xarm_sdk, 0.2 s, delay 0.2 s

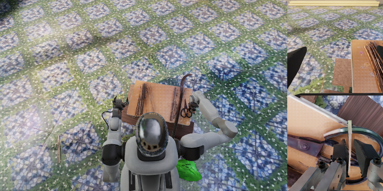R 444 -414 21, 0 0 -100, -97 -24 0, 15. L 539 212 210, 96 -14 -25, -15 -99 -1, 98. Camera -176 27 1479, 49 0 -87, -5 -100 -2
right.set_servo_cartesian([443.8, -413.7, 21.0, -179.8, -0.2, -76.1])
right.set_gripper_position(127)
left.set_servo_cartesian([538.9, 212.0, 209.5, -176.7, -75.3, -12.0])
left.set_gripper_position(850)

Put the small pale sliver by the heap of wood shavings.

right.set_servo_cartesian([443.8, -414.3, 18.5, -179.8, 0.0, -75.9])
right.set_gripper_position(0)
